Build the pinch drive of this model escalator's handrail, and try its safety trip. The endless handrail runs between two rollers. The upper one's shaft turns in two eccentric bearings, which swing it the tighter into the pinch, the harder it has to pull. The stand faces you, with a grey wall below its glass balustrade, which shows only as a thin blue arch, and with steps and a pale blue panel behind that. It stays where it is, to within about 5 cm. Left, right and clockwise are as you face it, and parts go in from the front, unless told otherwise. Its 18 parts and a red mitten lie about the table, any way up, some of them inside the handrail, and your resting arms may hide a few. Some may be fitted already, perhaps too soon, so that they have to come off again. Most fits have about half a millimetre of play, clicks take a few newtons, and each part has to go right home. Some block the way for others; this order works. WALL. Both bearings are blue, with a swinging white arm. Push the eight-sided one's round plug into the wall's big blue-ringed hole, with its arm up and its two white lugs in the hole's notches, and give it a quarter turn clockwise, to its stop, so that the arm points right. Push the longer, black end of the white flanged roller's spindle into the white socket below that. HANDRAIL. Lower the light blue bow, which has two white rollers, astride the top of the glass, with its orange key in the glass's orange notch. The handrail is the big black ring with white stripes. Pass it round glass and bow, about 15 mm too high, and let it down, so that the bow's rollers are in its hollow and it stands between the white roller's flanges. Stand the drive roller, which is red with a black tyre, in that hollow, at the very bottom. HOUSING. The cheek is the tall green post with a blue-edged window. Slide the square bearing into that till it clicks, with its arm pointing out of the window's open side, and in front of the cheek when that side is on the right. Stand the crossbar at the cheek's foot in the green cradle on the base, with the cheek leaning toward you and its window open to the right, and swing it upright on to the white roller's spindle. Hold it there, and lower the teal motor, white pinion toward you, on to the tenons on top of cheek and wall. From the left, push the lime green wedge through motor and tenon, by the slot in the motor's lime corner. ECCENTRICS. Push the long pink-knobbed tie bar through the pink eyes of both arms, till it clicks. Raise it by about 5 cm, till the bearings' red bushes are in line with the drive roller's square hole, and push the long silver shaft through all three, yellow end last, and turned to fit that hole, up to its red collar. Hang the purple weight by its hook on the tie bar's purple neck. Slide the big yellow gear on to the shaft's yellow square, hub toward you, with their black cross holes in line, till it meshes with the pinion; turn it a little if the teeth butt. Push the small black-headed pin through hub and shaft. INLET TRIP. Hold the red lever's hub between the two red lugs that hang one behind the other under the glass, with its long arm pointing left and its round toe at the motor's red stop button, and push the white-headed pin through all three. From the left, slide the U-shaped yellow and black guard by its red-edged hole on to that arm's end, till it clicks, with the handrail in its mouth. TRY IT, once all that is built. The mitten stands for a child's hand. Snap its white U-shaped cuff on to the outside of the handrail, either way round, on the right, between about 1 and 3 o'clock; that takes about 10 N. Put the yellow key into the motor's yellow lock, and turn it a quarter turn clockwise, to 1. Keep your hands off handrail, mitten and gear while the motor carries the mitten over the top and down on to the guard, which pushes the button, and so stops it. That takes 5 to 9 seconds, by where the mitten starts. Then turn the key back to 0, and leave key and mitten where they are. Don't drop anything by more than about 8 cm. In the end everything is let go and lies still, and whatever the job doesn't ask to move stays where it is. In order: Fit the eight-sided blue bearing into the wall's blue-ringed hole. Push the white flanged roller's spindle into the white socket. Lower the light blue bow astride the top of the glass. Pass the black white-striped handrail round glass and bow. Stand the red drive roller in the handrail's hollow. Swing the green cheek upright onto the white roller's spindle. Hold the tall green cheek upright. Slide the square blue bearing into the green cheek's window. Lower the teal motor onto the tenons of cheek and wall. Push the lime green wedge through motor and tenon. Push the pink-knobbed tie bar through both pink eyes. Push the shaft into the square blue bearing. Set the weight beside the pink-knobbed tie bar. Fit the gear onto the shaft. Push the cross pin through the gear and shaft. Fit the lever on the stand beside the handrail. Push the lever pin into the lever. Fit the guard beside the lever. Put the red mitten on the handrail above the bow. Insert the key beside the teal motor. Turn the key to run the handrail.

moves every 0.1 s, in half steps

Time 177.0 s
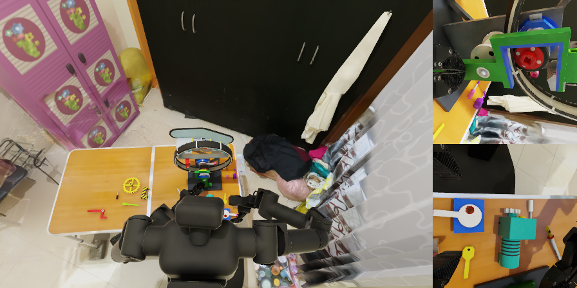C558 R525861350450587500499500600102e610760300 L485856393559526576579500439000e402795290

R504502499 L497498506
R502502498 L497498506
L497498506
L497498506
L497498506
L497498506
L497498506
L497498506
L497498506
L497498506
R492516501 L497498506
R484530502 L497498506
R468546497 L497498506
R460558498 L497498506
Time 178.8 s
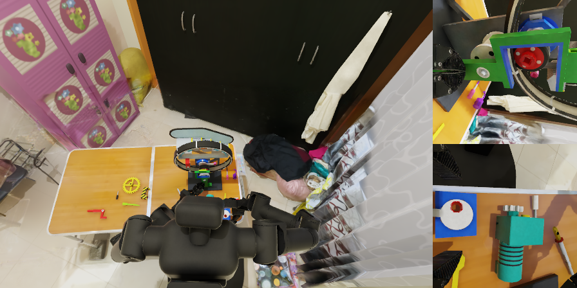C558 R518874351450587500500500600102e603771303 L485856393559526576579500439000e402795290

R486516496 L497498506
R492508499 L497498506
R494502499 L497498506
R496500499500500502460 L497498506
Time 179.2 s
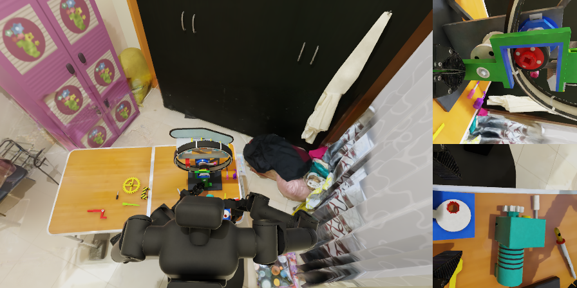C558 R517876350450587500500500600099e602772303 L485856393559526576579500439000e402795290

R496500499500500502460 L497498506
R496500499500500500460 L497498506
R496498501500500500460 L497498506
R496498501500500500460 L497498506
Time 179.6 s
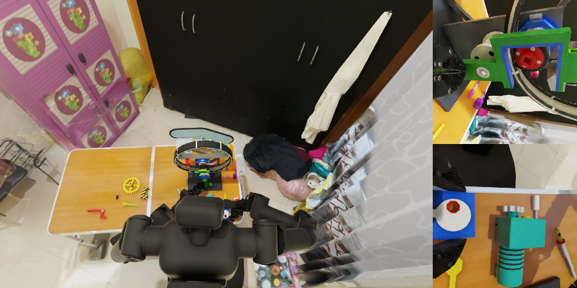C558 R517877350450587500500500600072e601772303 L485856393559526576579500439000e402795290

R496498499500500500460 L497498506
R498498500500500500460 L497498506
R498488502 L497498506
R500478500 L497498506
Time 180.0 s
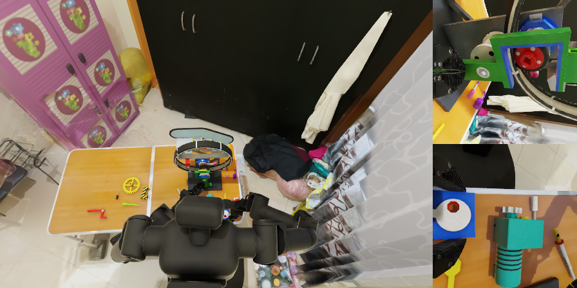C558 R516875350450587499500501600072e602771303 L485856393559526576579500439000e402795290

R514452502 L497498506
R524430504 L497498506
R523434508 L497498506
R517446507 L497498506
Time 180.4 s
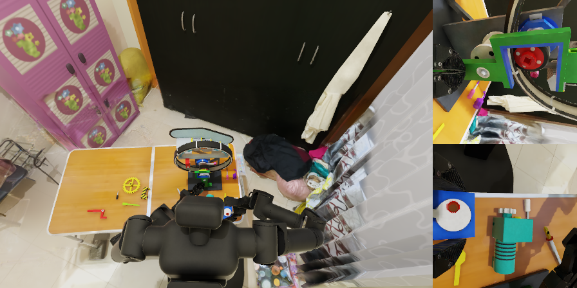C558 R520864350450587499500501600072e607765302 L485856393559526576579500439000e402795290

R512472504e512488488 L497498506
R505490505e503500490 L497498506
L497498506
L497498506
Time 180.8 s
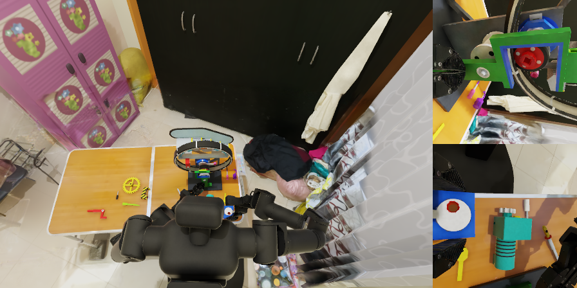C558 R521861350450587500500500600072e608764300 L485856393559526576579500439000e402795290

L497498506
L497498506
L497498506
L497498506
L497498506
L497498506
L497498506
L497498506
L497498506
R497496504506500501490 L497498506
R497494510510500502490 L497498506
R496482524524498502490 L497498506
R496474540538498500490 L497498506
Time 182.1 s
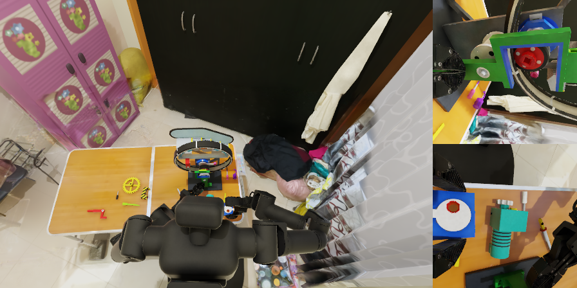C558 R520859355450585512500486599072e609763299 L485856393559526576579500439000e402795290

R491464545546498501490 L497498506
R487460547552498502490 L497498506
R486458549559498501490 L497498506
R486458550561498501490 L497498506
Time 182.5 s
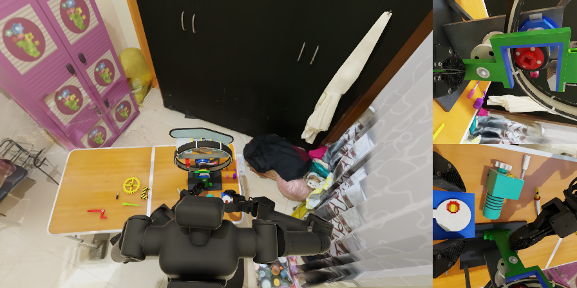C558 R517849368449572547499445584072e611761295 L485856393559526576579500439000e402795290

R484460550559498501490 L497498506
R486460552559498501490 L497498506
R484460554560498503490e480538483 L497498506
R488462555561498501490e472546484 L497498506
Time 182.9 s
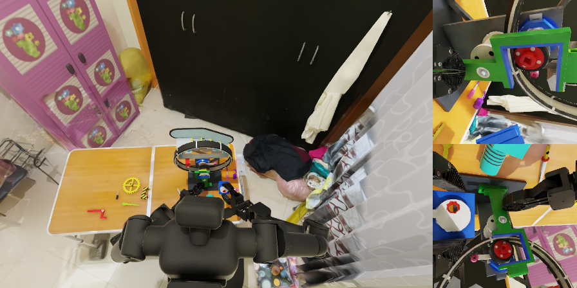C558 R514839380447546571499416554072e609765293 L485856393559526576579500439000e402795290

R490466555559500501490 L497498506
R490464555556500503490 L497498506
R489470547548500501490 L497498506
R489474545542500500490 L497498506
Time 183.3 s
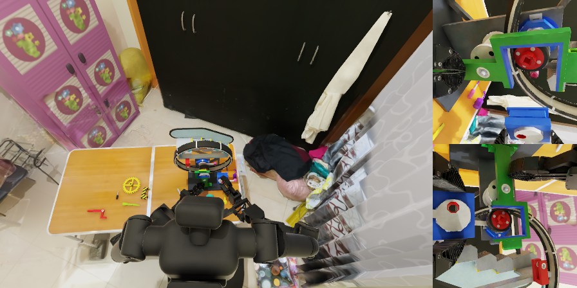C558 R511830392446509584500401512072e601776293 L485856393559526576579500439000e402795290

R477482531528500500490 L497498506
R467490517516500498490 L497498506
R467494505508500499490 L497498506
R471498502 L497498506
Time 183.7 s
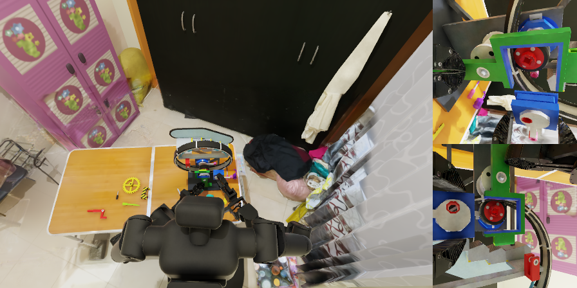C558 R505828395446501584500400501072e595781295 L485856393559526576579500439000e402795290

R482500501 L497498506
R490498500 L497498506
L497498506
L497498506
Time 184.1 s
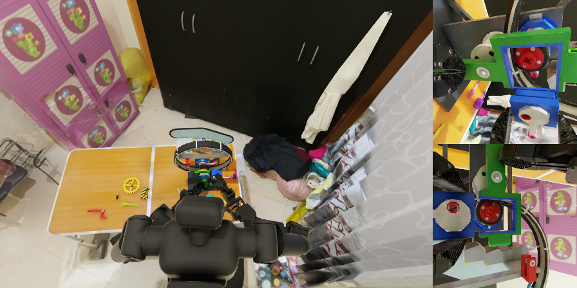C558 R503828395446501584500400501072e594782295 L485856393559526576579500439000e402795290

L497498506
L497498506
L497498506
L497498506
L497498506
L497498506
L497498506
L497498506
L497498506
L497498506
L497498506
R498502502 L497498506
R496502501 L497498506
R492502499 L497498506
R488502498 L497498506
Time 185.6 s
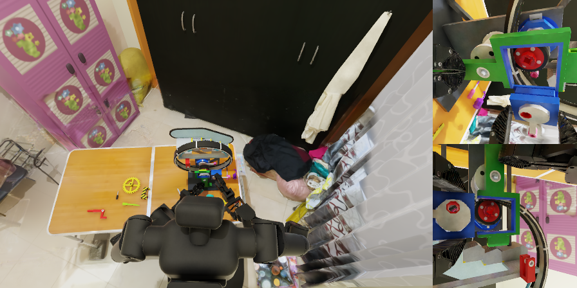C558 R502828395446500584500400500072e593782296 L485856393559526576579500439000e402795290

R490502498 L497498506
R496500499 L497498506
L497498506
L497498506
L497498506
L497498506
L497498506
L497498506
L497498506
L497498506
L497498506
L497498506
L497498506
L497498506
R496500501 L497498506
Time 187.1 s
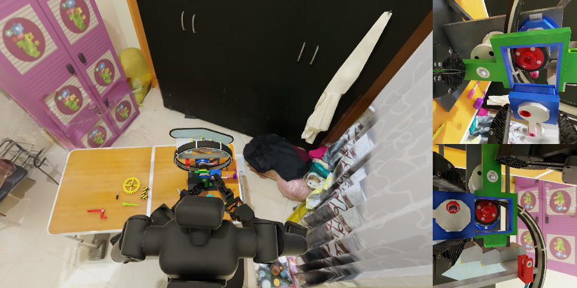C558 R501828395446501584500400501072e593783296 L485856393559526576579500439000e402795290

R494500501 L497498506
R488500500 L497498506
R486502498 L497498506
R488502498 L497498506
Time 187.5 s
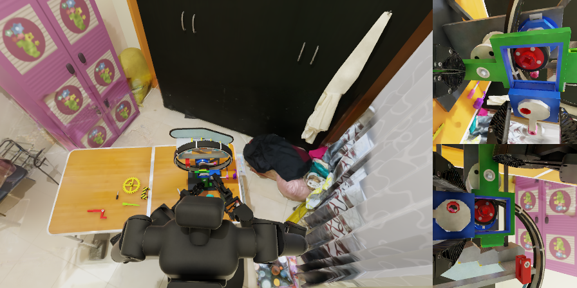C558 R499828395446500584500400500072e592784296 L485856393559526576579500439000e402795290

R488502500 L497498506
R488502500 L497498506
R490502498 L497498506
R496502499 L497498506
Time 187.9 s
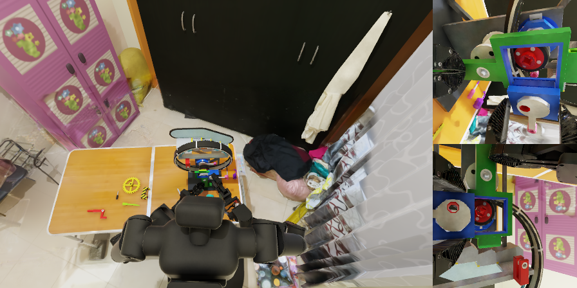C558 R498828395446500584500400500072e590785296 L485856393559526576579500439000e402795290

L497498506
L497498506
L497498506
L497498506
L497498506
L497498506
L497498506
L497498506
L497498506
L497498506
L497498506
L497498506
R492500499 L497498506
R484500498 L497498506
R478500499 L497498506
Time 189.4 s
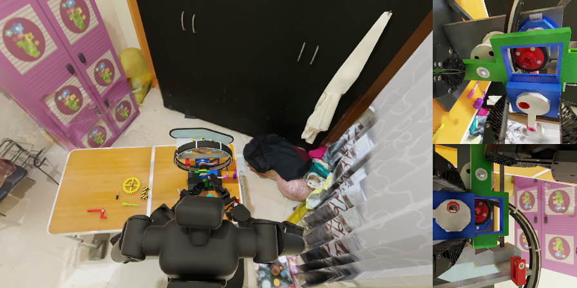C558 R495828395446500584500400501072e589786296 L485856393559526576579500439000e402795290

R478500499 L495498505
R478500499 L497498506
R478500499 L497496506
R476500498 L495498505
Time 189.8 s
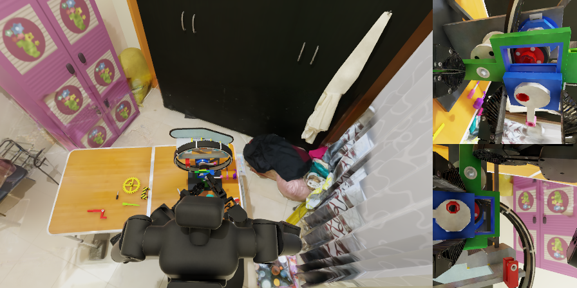C558 R490828395446501584500400501072e586788297 L485856393559526576579500439000e402795290

R476500498 L495498505
R476500498 L497496506
R478500497 L497496506
R488500498 L495498505
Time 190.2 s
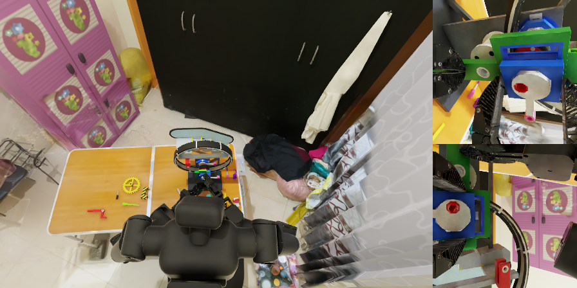C558 R486828394446501584500400501072e583789298 L485856393559526576579500439000e402795290

R490500498 L495498505
R486500498 L497496506
R486500498 L497496506
R490500498 L497498506
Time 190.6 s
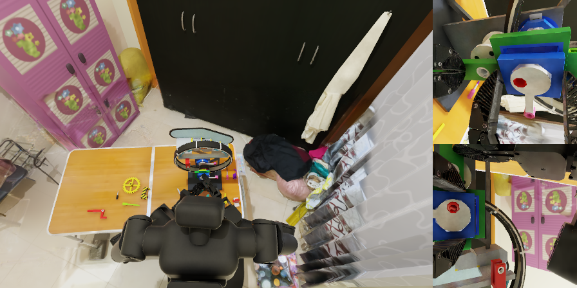C558 R484828394446501584500400501072e581790298 L485856393559526576579500439000e402795290

R490500498 L495498505
R490500498 L495496505
R488500498 L497496506
R492500499 L497498506
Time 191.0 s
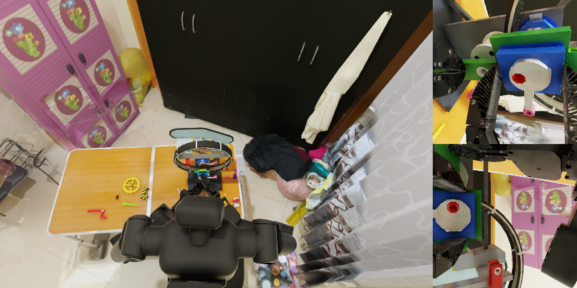C558 R482828394447501585500400501072e580791298 L485856393559526576579500439000e402795290

R494500497 L497498506
R496500497 L497496506
R496500497 L497496506
R496500497 L497498506
R496500497 L497498506
R496500497 L497496506
R496500497 L497496506
R496500497 L497498506
R496500497 L497498506
R496500497 L497496506
R496500497 L497496506
R496500499 L497496506
R496500499 L497496506
R498500500500500500524 L497496506
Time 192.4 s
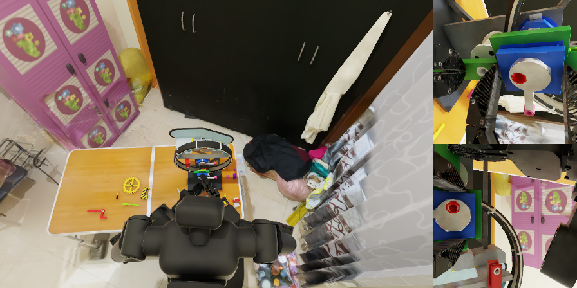C558 R482828394447500585500400500073e580791298 L485856393559526576579500439000e402795290

R500500500500500500524 L497498506
R502500500500500500521 L497498506
R504502501500500500509 L497496506
R506502501 L497496506
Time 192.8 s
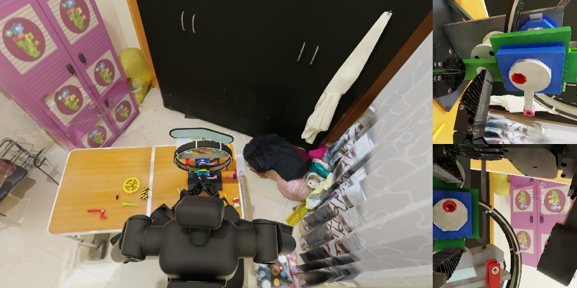C558 R481828394446500584501400500095e579791298 L485856393559526576579500439000e402795290

R506502501 L495496505
R508502501 L495496505
R506502501 L495496505
L495496505
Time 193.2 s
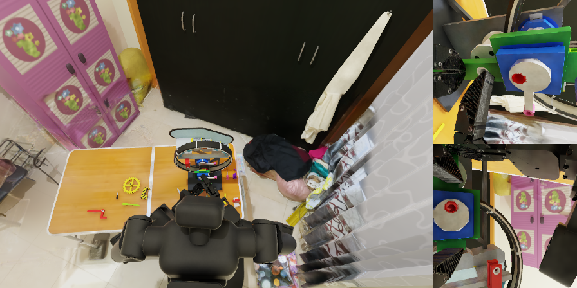C558 R482828394446500584500400500095e580791298 L485856393559526576579500439000e402795290

L495496505
L495496505
L495496505
L495496505
L495496505
L495496505
L495496505
L495496505
R503500494 L495496505
R508500489 L495496505
R517500470 L495496505
R525500455 L495496505
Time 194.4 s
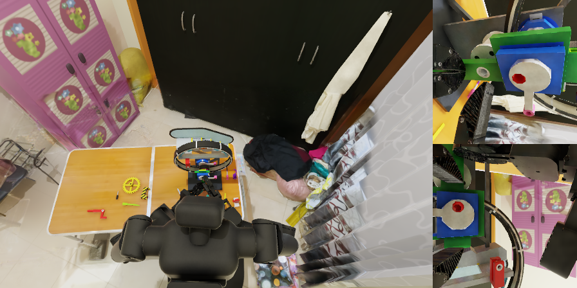C558 R485828391447500585500400500095e583790296 L485856393559526576579500439000e402795290

R524504449499498496500 L495496505
R521504453495496491500 L495496505
R512508463489490478500 L495496505
R505510470487484468500 L495496505
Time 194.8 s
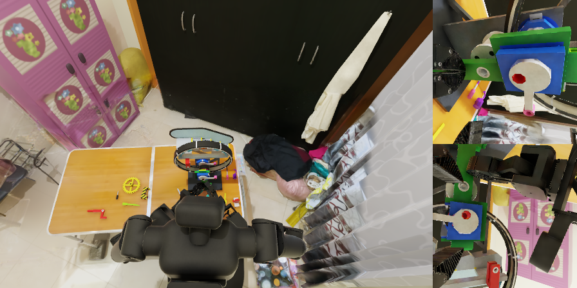C558 R489830382443512582487401506095e590785293 L485856393559526576579500439000e402795290

R504512474484480459500 L495496505
R505522470481480453500 L495496505
R507524469481480451500e531466519 L495496505
R505530464479480450500 L495496505
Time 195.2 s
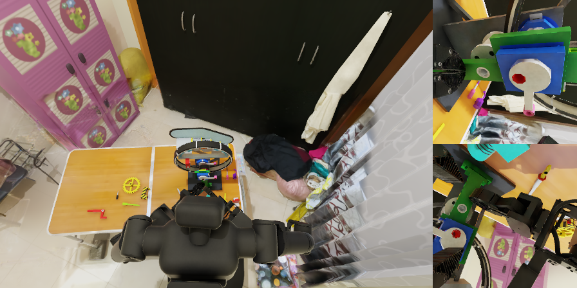C558 R491838375443546569451414517095e598778298 L485856393559526576579500439000e402795290

R509528471481482453500 L495496505
R504526474481484455500 L495496505
R502524476482484457500 L495496505
R495520477486484461500 L495496505
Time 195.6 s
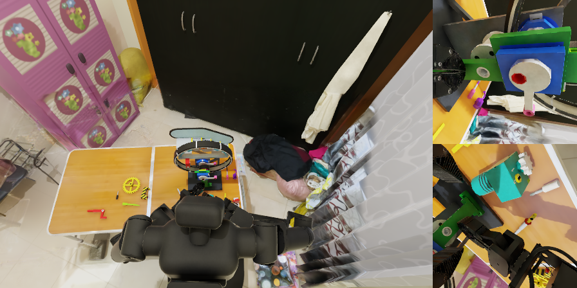C558 R493845368457573553423440521095e598776305 L485856393559526576579500439000e402795290

R495518477486484461500 L495496505
R491518476485484463500 L495496505
R489516478487486466500e458520538 L495496505
R491520476487486466500e452524535 L495496505
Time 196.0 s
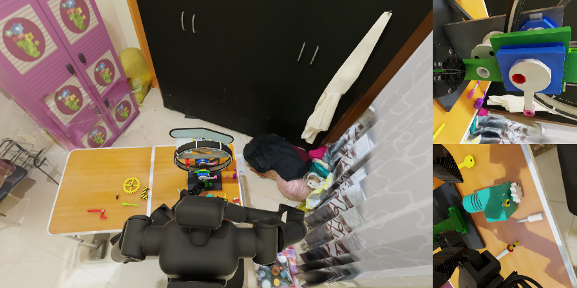C558 R494850362476588540408466518095e591779313 L485856393559526576579500439000e402795290

R490520474487486468500 L495496505
R490518474487488468500 L495496505
R489522468487486468500 L495496505
R487524466488486470500 L495496505
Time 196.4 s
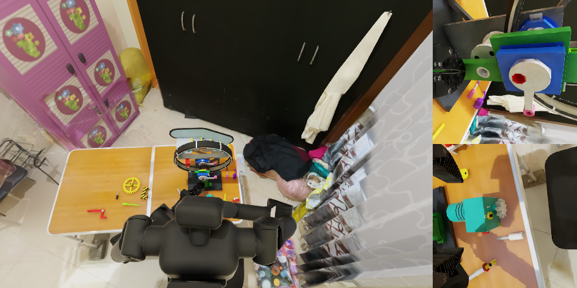C558 R493855355495596529401492512095e580782320 L485856393559526576579500439000e402795290

R491518476491490478500 L495496505
R492512485496494489500 L495496505
R499504496499498496500 L495496505
L495496505
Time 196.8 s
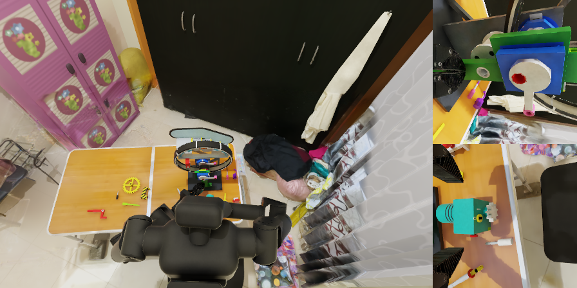C558 R492857353501597525400499509095e575784322 L485856393559526576579500439000e402795290

L495496505
L495496505
L495496505
L495496505
L495496505
L495496505
L495496505
L495496505
L495496505
L495496505
L495496505
R499518504 L495496505
R498534510 L495496505
R502552514 L495496505
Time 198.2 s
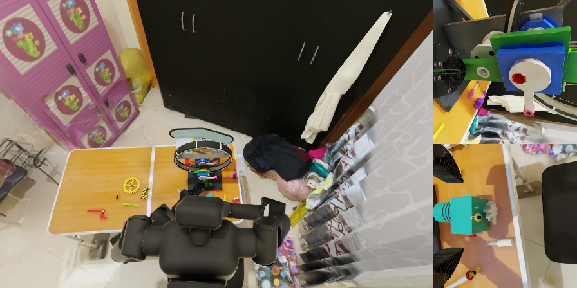C558 R491862354501597526400499508095e574784322 L485856393559526576579500439000e402795290

R502566514 L495496505
R503544507 L495496505
R503532505 L495496505
R498536510 L495496505
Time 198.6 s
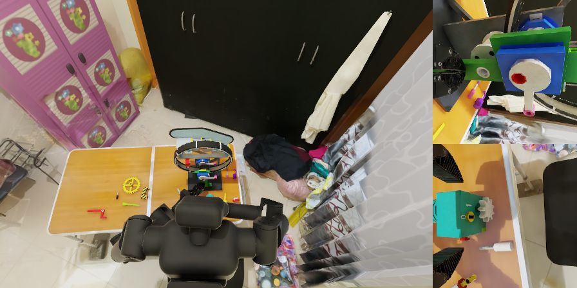C558 R491871357501597526400499508095e572785322 L485856393559526576579500439000e402795290

R503532507 L495496505
R502520502 L495496505
R500508500 L495496505
L495496505
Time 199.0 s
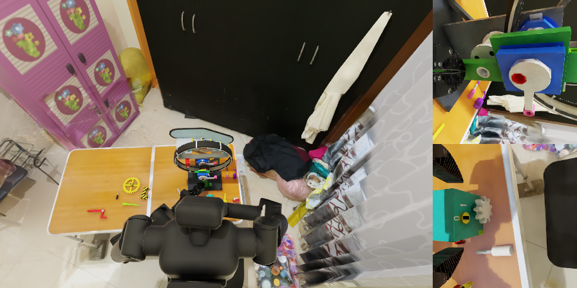C558 R492874358502597526400500508095e570786322 L485856393559526576579500439000e402795290

R500502498500498500460 L495496505
R500502498500498500460 L495496505
R500500500500500500460 L495496505
R500500500500500500460 L495496505
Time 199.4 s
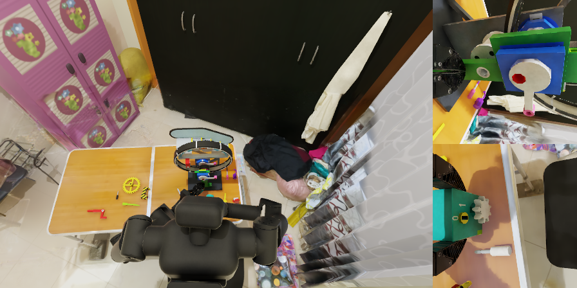C558 R492875357502597525400500508068e570786322 L485856393559526576579500439000e402795290

R500500500500500500460 L495496505
R500500500500500500460 L495496505
R500500500500500500460 L495496505
R500490500 L495496505
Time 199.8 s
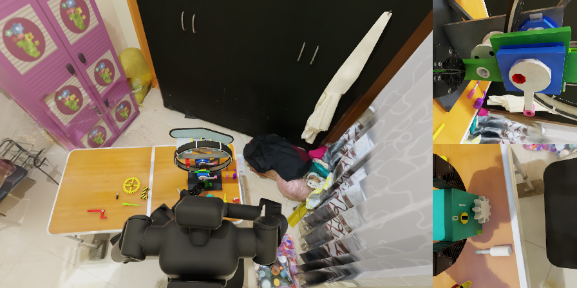C558 R492874357502597525400500508068e571786322 L485856393559526576579500439000e402795290

R500478500 L495496505
R499448496 L495496505
R497424493 L495496505
R493428495 L495496505
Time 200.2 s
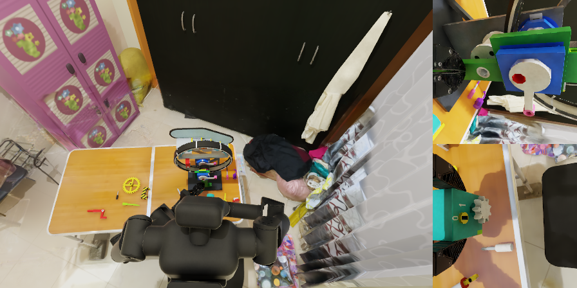C558 R492864355502597525400501508068e573784323 L485856393559526576579500439000e402795290

R492442497 L495496505
R496468499 L495496505
R497488504 L495496505
R502496502 L495496505
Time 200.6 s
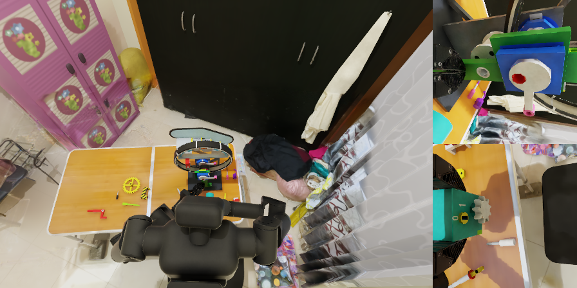C558 R492859355502597525400500507068e574784323 L485856393559526576579500439000e402795290

R500496502 L495496505
R498496502 L495496505
R500496502 L495496505
R500498502 L495496505
L495496505
